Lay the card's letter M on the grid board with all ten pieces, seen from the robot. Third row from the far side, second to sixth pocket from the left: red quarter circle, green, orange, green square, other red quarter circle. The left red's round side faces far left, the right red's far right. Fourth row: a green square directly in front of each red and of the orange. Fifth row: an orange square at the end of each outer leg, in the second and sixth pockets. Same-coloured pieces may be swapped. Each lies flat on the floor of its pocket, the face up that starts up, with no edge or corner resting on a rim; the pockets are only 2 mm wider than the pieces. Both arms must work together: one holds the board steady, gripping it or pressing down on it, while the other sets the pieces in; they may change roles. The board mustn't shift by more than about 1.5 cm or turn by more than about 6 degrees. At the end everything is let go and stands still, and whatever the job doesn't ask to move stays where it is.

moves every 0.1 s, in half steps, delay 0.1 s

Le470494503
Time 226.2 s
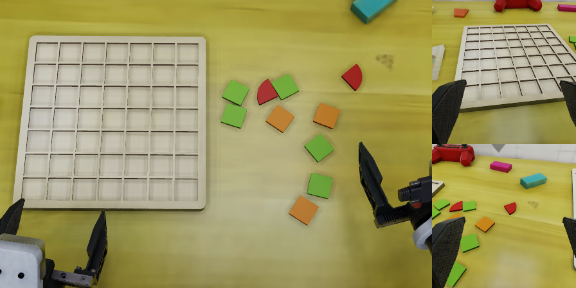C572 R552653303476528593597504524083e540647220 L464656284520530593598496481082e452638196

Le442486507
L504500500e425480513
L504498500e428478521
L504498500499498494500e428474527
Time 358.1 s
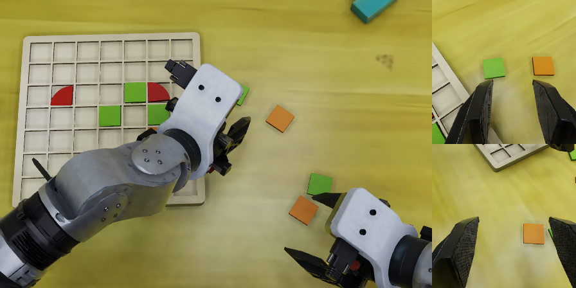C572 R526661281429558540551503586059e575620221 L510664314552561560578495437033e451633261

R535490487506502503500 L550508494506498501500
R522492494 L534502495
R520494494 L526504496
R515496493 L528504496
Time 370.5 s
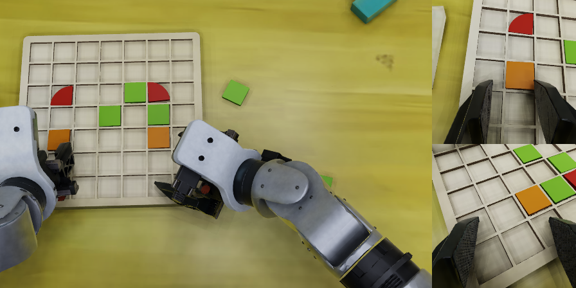C572 R489672302425555537543498590059e551637249 L456670306507571570599487504034e433637236

R512536481489500487500 L506494501
R512536481489500487500 L508494501
R512536481489500487500 L508494503
R515536483489500487500 L506494503
R515538483487500487500 L508496501
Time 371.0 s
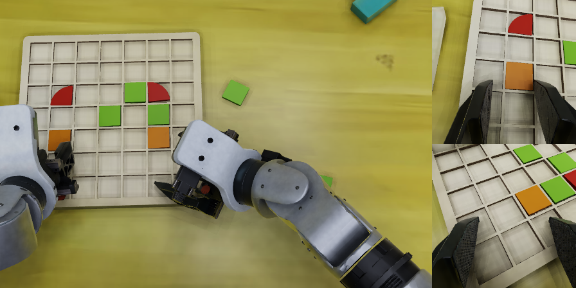C572 R489672302425555537543498590059e551637249 L457669306507571570599487504034e433637236

R513536483489500487500 L506498499
R512536481489500487500 L506496501
R512536481489502489500 L506496501
R512536481489500489500 L506498499
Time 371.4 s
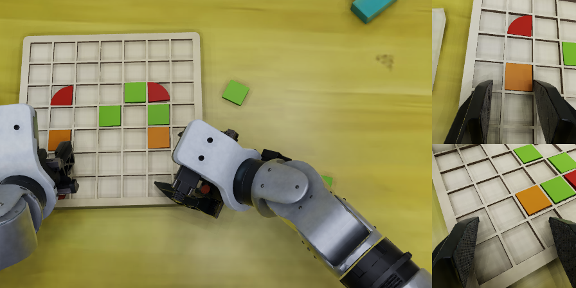C572 R489672302425555536542498591059e551637249 L457669306507571570599487504034e433637237

R514538481489500487500 L506498499
R512536481489500487500 L506496501
R512536481489500487500 L506498501
R512536481489500487500 L506498499
R514538481489500487500 L506498499
R515538483487500487500 L506496501
R515536483489500487500 L506496501
R512536481489500487500 L506498499
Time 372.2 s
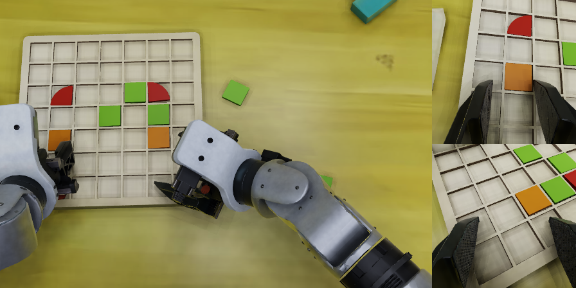C572 R489672302425555536542498591059e551637249 L457669306507571570599487504034e433637237

R512536481489500489500 L506498499
R514536481489502487500 L506498501
R514536481489502487500 L506498499
R514536481489500487500 L504498500
R515538483487500487500 L504498500
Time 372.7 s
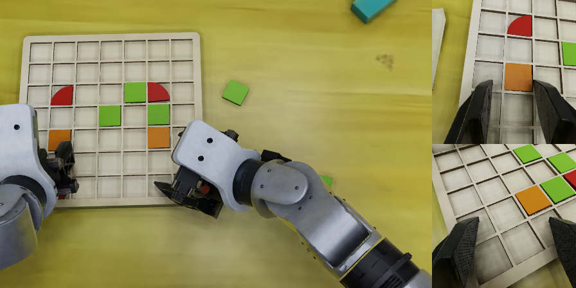C572 R489672302425555537543498590059e551637249 L457669306507571570599487504034e433637237

R515538483487500489500 L506498499
R512536481487500489500 L504498500
R512536481489500489500 L504498500
R514536481489500487500 L506498499
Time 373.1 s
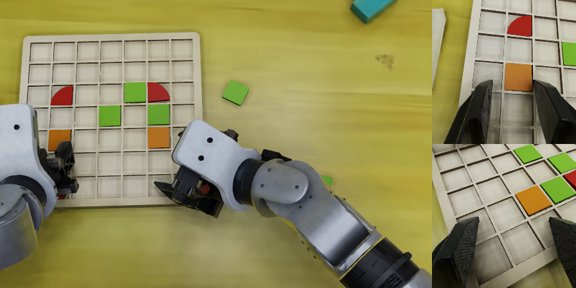C572 R489672302425555536542498591059e551636250 L457669306507571570599487504034e433637237

R507514493489500487500 L506490499
R502490504489502487500 L504482500
R504480502489502489500 L506470499
R502466500493502495500 L506464501
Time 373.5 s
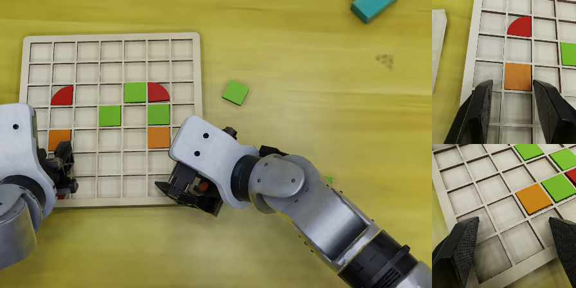C572 R490673302429562533543501590059e552635251 L456667306506571570599487504034e433637238

R514452497500498500500 L527462508502506500500
R522438496502496504500 L545464514500510500500
R543444488505494508500 L566474518498518502500
R555454483505494510500 L578490517494524503500
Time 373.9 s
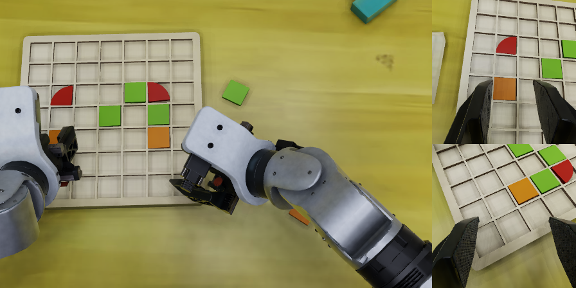C572 R497667301430563533543502590059e557632250 L462660309509570571599487499034e434636243

R557460485505492510500 L574502515494522505500
R551460489507492509500 L578506517494524505500
R553464487507492509500 L580508519495524507500
R557470489507492509500 L578508521497526508500
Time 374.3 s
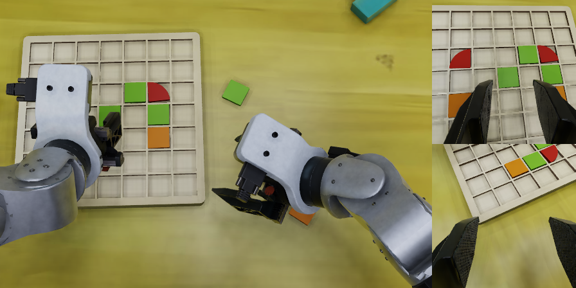C572 R509664297427562531541503591059e565629244 L475659313517572568598489487034e440635251

R551470491509492509500 L578510521497526508500
R548474496509494509500 L578512523497526510500
R546478496507496507500 L578512523497524508500
R544480498507498505500 L578516521497524508500
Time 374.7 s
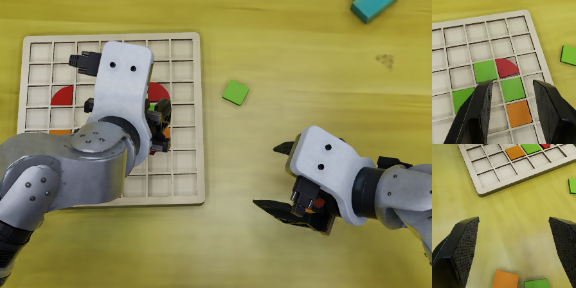C572 R519662294424558529538503593059e570626238 L489660317525573564596492473034e448633260

R542482498507498505500 L576516523499524510500
R530484501507498505500 L562512521501520508500
R522484504506498503500 L552512519501518508500
R518486504 L548512518501516506500
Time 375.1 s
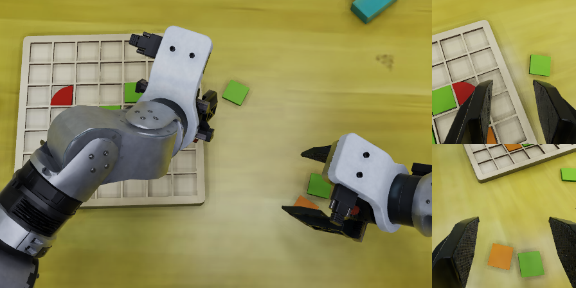C572 R525661293422556529537503593059e572624235 L500663320529575559592494462034e456629265

R516488503 L548508518503516506500
R510490505 L529506511502510504500
R505490506 L523504510502508504500
R503490506 L525502510502506502500
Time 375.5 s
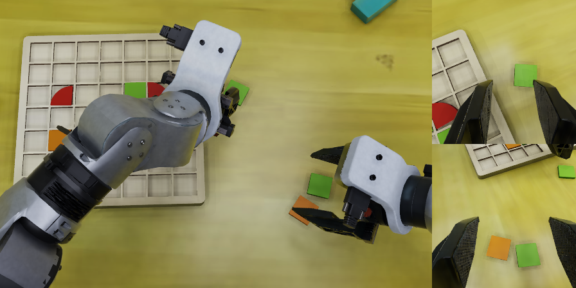C572 R527661292422556529536502593059e573623234 L505665322531576557590496456034e460627268

R501490506 L527500512504506502500
R501490506 L525500510504506502500
R499490506 L519498510504506504500
R499490506 L519500508504504502500
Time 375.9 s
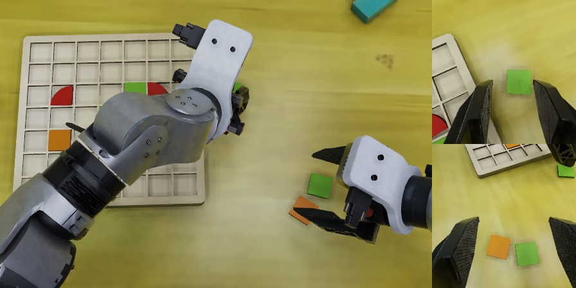C572 R527661292423556529537502593059e573623234 L508667323532576556589496455034e463626268

R499490506 L517502507
R499490506 L515504507
R499490506 L512500505
R501492506 L510494505504504502500
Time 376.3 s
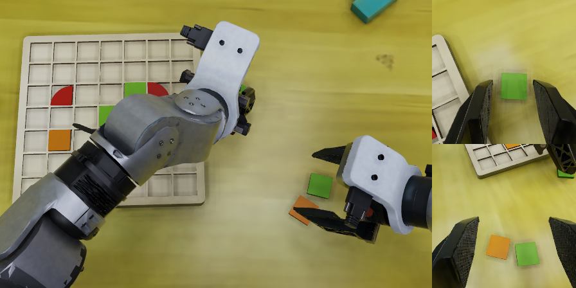C572 R527660292422556529537502593059e573623234 L510669324532576556589496455034e465626268

R500494504 L510490503504504502500
L510488503504504502500
L510488503504504502500
L510488503504504502500
L512488503504504502500
L512488503504504502500
L510488503504504502500
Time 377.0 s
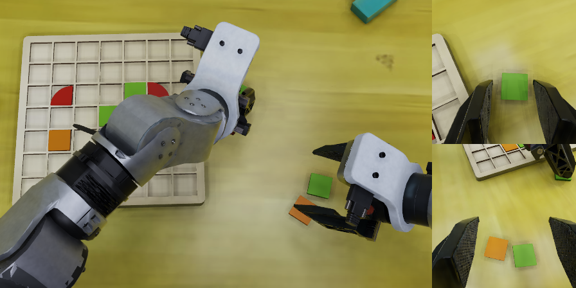C572 R527660293422555530537501593059e573623234 L510669324532576556589495455034e465626268

L508488503504504502500
L508488503504504502500
L508488503504504502500
L508488503504504502500
L508488503504504502500
L508492503
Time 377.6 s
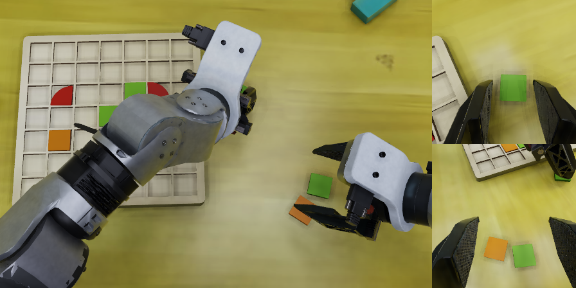C572 R527660293422555530537501593059e573623234 L510669324532576556589496454034e466626268

L506494501
L504498500
hold
hold
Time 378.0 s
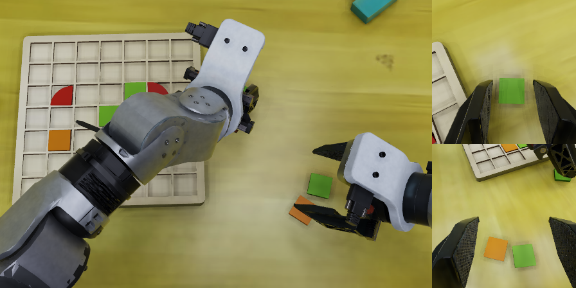C572 R527660293422555530537501593059e573623234 L511668324533576557588497453034e466625269

L500516498500504500500
L498532498500506500500
L496536498
L494530499
L498518498
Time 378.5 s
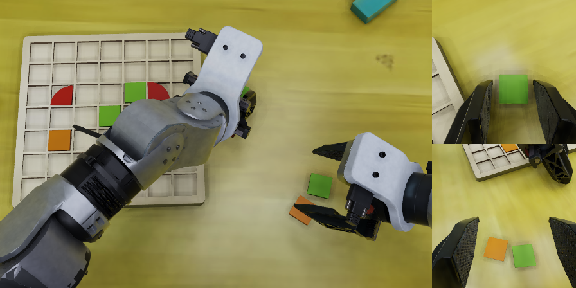C572 R527660293422555530537501593059e573623234 L510672324534575556587497451034e466626268

L498510498
L496510496498500500483
L496510496498500500483
L499510494498500500490
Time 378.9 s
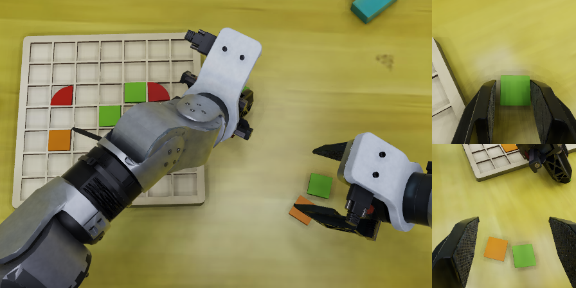C572 R527660293422555530537501593059e573623234 L510672324534575557587497451023e466626268

L499510494496500500494
L497510494496500502494
L497510494496500502494
L497502494496500502504
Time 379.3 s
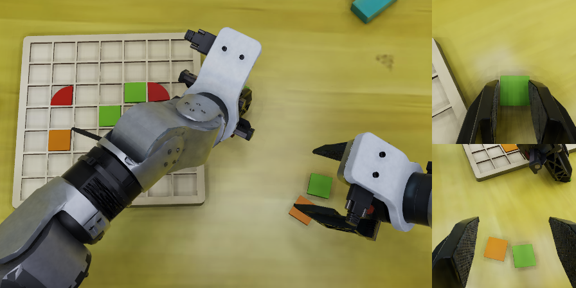C572 R527660293422555530537501593059e573623234 L510672324534574557587497451023e466626268

L497494494
L499482492
L500472496
L490460497499496494500
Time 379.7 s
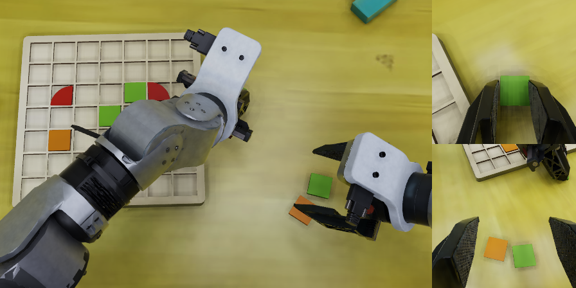C572 R527660293422555530537501593059e573623234 L510671324533576556587499451023e464626268

L475456494501494494500
R480504506 L455460488503488490500
R461506512498502498500 L442468483503482488500
R457512508 L447474489505482488500
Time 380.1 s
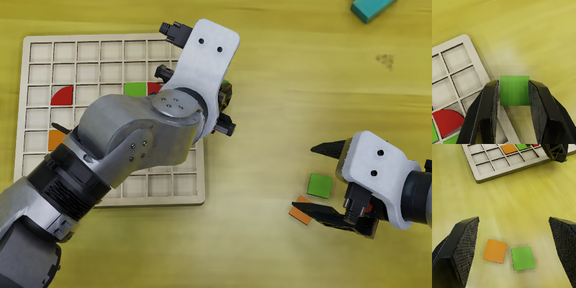C572 R524659294422555531537501593059e572624236 L501665323530574560591498458023e457628266

R446520505495502494500 L449474491507482487500
R435522510497504494500 L437480490507482487500
R427522513495504494500 L431482490507480489500
R427526513495504492500 L431482492509478487500
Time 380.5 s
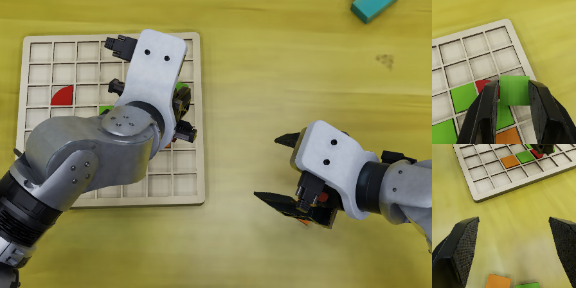C572 R513661297423556532539501592059e568627241 L489663321525571566595496468023e448632260

R427530513495504490500 L429484492509476487500
R433530510495504492500 L429488494509478487500
R437530510495504492500 L429490494509478489500
R439534512495504490500 L425494493511476489500
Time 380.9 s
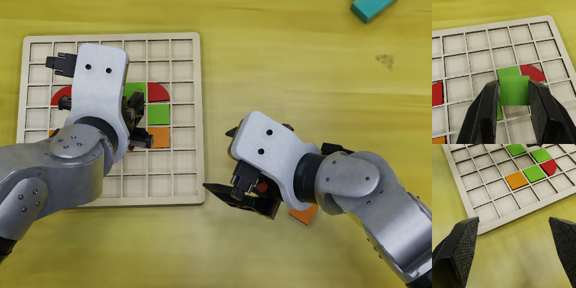C572 R501664300426558532541502591059e561631247 L476663319520567572598492481023e440634253

R453528508497502492500 L443494495509482491500
R460528506497502492500 L446498497509482491500
R462530505499502494500 L442502499509482493500
R464530505 L435512496508482495500
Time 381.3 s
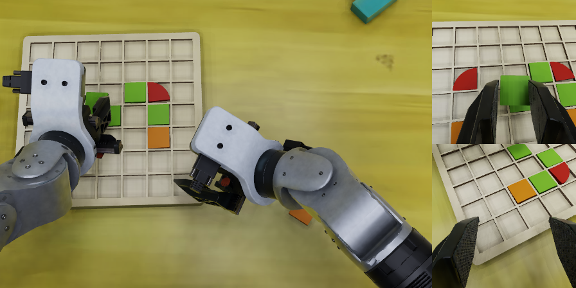C572 R494667301428561533543502590059e555633251 L468663317516564575599488489023e436635248

R476528504 L446512499508486495500
R488522501 L462512501506492497500
R488518499 L470516501504494500500
R493516495 L478512500
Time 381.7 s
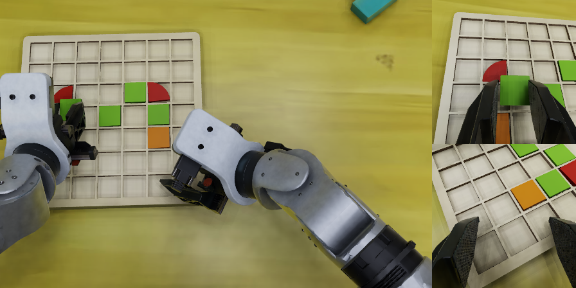C572 R491672302429562533544502590059e551635252 L461666317513561578599486495023e434636243

R493520489 L484510499
R497520484 L490506499
R499524484 L490506497
R500528482 L492506497
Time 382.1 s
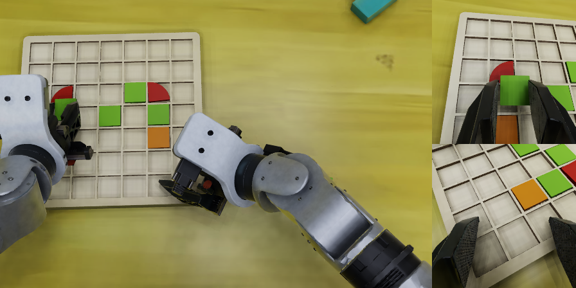C572 R491673302428560535543500590059e551636251 L460666317512560579599486496023e434636242

R504534482495498494500 L492506497
R506538479493500493500 L492506497
R508540477493500491500 L492506497
R508540479491500491500 L492506497
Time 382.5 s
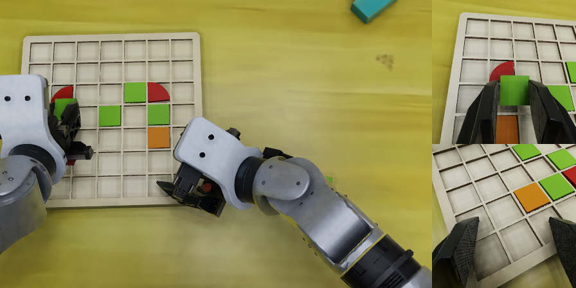C572 R490672302426557536543499590059e551636250 L460667317512560579599486496023e434636242

R510540479491500489500 L494504499
R510538479489500489500 L494502501
R510538479489500489500 L496500500
R510538479489500489500
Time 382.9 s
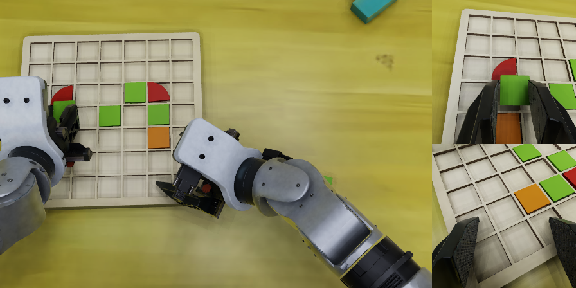C572 R490672302425556536543499590059e551636250 L459667317511560579599487496023e433636242

R510538479489500489500
R510538479491500489500
R510538479491500489500
R510538479489500489500 L494506501
R510538479489500489500 L492512503
R510538479489500489500 L494516501
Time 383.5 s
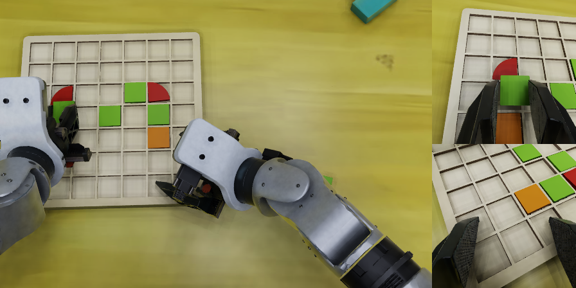C572 R490672302425556536543498590059e551636250 L458668317511560579599486497023e433636242

R510538479489500489500 L498516496
R510538479489500489500 L501514494
R510538479489500489500 L501508494
R510538479489500489500 L497504494
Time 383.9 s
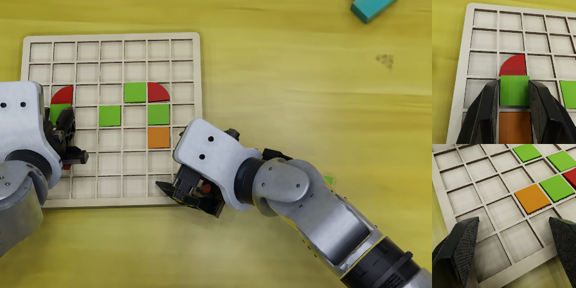C572 R490672302425556536543498590059e551636250 L457670317510560579599487497023e433636241

R510538479489500489500 L495504492
R510538479489500489500 L493502493
R510538479489500489500 L491502493
R510538479489500489500 L493502495
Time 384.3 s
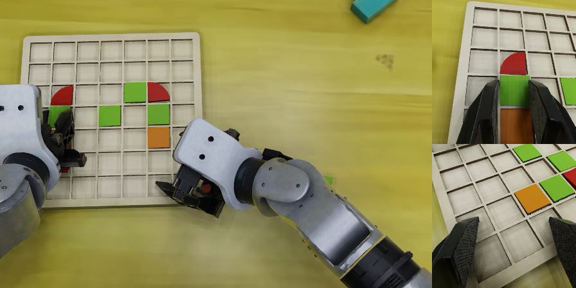C572 R490672302425556536543498590059e551636250 L457670316512560579599486496023e433636240

R510538479489500489500 L494502497
R510538479489500489500 L494500499498498500514
R510538479489500489500 L496498498498498500511
R510538479489500489500 L500496500498498500507
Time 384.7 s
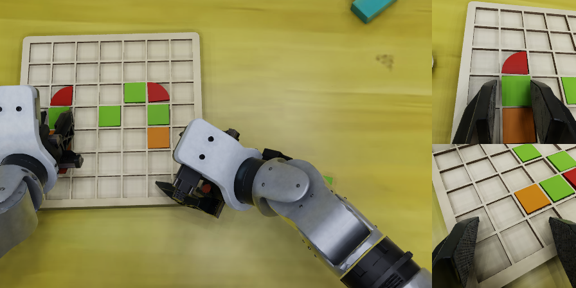C572 R490672302425556536543498590059e551636250 L456669316511560579599487497034e433636240

R510538479489500489500 L508494499
R510538479489500489500 L508492501
R510538481489500489500 L508494501
R510538479489500489500 L506496501
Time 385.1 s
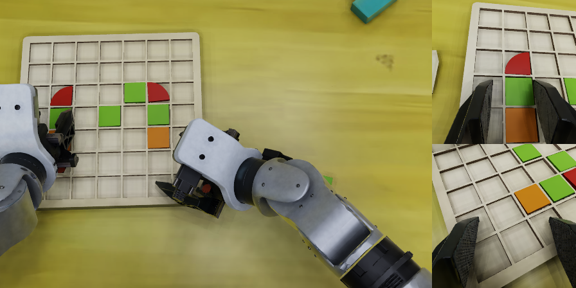C572 R490672302425556536542499591059e551636250 L456669316510561579599487497034e432636240

R510538479489500489500 L506498499
R510538479489500489500 L506498499
R510538479489500489500 L506498499
R510538479489500489500 L506498501
R510538479489500489500 L506498499
R510538479489500489500 L506498499
R510538479489502489500 L504498500
R510538479489502489500 L504498500
R510538479489500489500 L504498500
R512538479489502489500
R512540479489502489500
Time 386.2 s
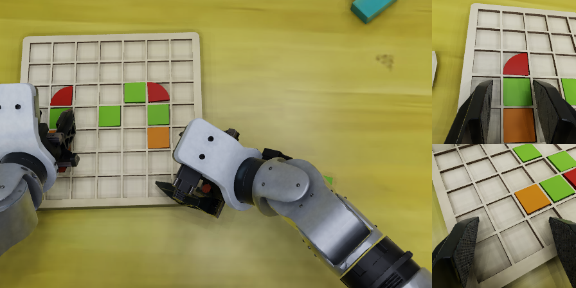C572 R490672302425556536542499591059e551636250 L457669316510560579599487497034e432636240

R510538479489500489500
R512538479489500489500
R510538479489500489500
R510538479489500489500
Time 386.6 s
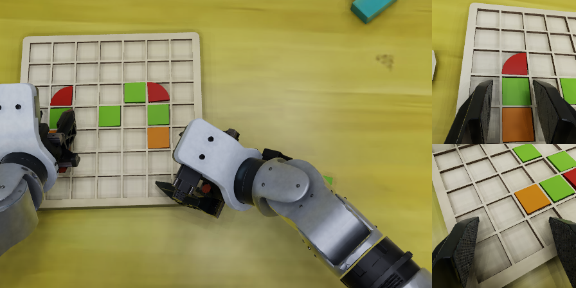C572 R490672302425556536543499591059e551636250 L457669316511560579599486497034e433636240

R505516491489500489500
R498492502489500489500
R500480500489502489500 L518488496500504500508
R500470496493502495500 L533474491500508500508
R509458489 L559472485502518502505
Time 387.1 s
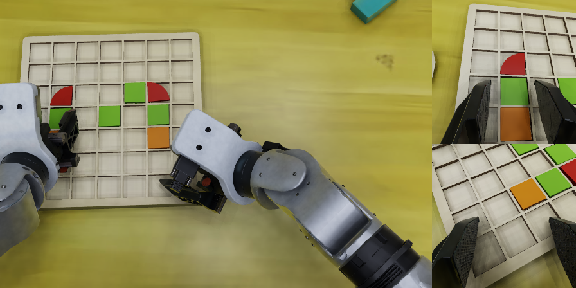C572 R491671302430563533544501590059e552635252 L459667315512560579599487495041e433636241

R521458486502500502500 L574478479502528504500
R521468486 L562490480500526504500
R532476479500502504500 L564496478498528504500
R550478475500504504500 L570498476498528504500
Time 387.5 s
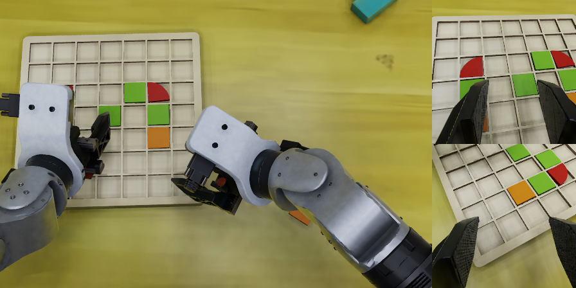C572 R496665301430562535545501589059e557633249 L469663313522559577598489481041e433636243

R560478475502506504500 L574498475500530502500
R556476473505504506500 L570500476500530504500
R558476475505504508500 L568502478500530504500
R566478474505506506500 L572502477501530506500
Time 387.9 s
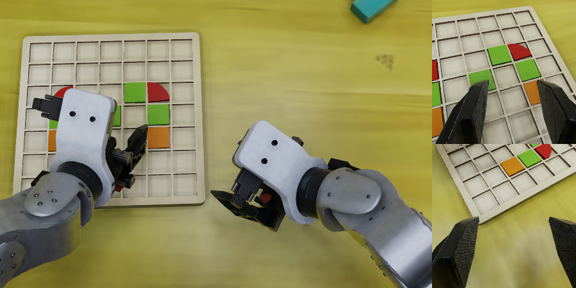C572 R510664296431562538550502587059e565630241 L482662309535559573593489464041e435636245

R566478476505506506500 L572504475501530506500
R566480476507506507500 L574506473501532506500
R568482476507506507500 L572506475502532504500
R568482478509506507500 L576508475502532504500
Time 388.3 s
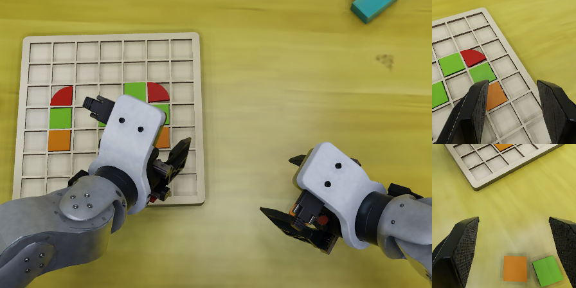C572 R523662290432560542554503584059e572625230 L495661305547559566585491448041e439636249

R570484480507506505500 L578510475503532506500
R563488484504506504500 L566510478503528506500
R557488489506506503500 L566514476501530506500
R557492487504506504500 L570516476503532506500
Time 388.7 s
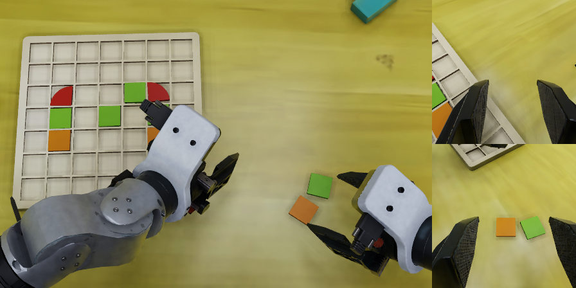C572 R534660286432557546557502582059e575621221 L507661302558558558574493433041e444636254

R551496485504506502500 L564516478503528506500
R547496488 L566518478503528506500
R543498488502504502500 L566514480502528504500
R535500491 L553512485502524504500
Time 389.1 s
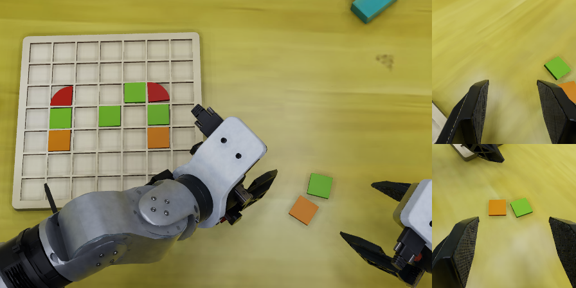C572 R542660284432556548559501581059e576619218 L518662298565558548563495422041e449636257

R527502492 L545514488502520504500
R521502492 L543514488502518504500
R519504490 L543512488504518502500
R513504493 L531514491504512502500
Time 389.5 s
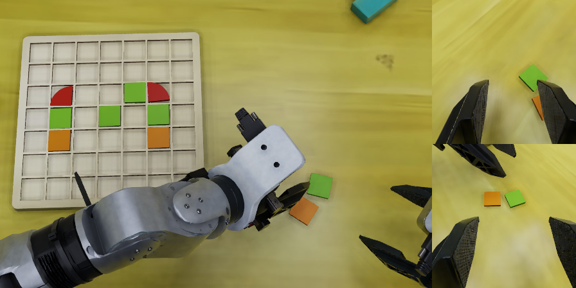C572 R546659283432555549559501581059e576618216 L527664296571559539551496414041e455635260

R508504495 L526514494502506502500
R506504495 L524510496
R506504495 L520508498
R504504496 L514506499
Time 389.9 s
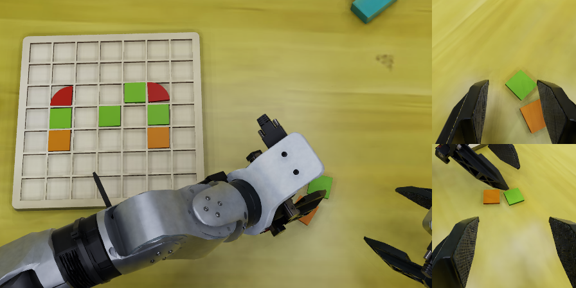C572 R547659283432554549559501581059e576618216 L531666294572559537549496413041e458635261

R504506496 L512508499
R504506496 L514510499
R504506496 L514514499
R504506496 L508510499
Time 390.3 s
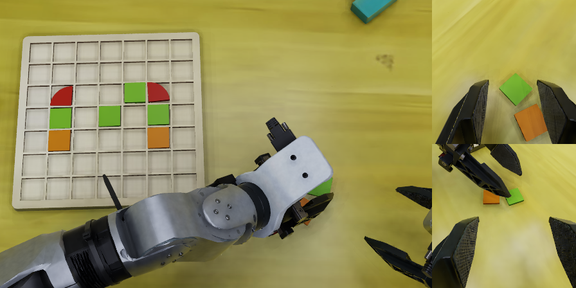C572 R547659283432554549559501581059e576618216 L533667294572559537549496413041e460635260

R504506496 L504506500
R504506496 L502504498
R502504498 L502504498
L502504498
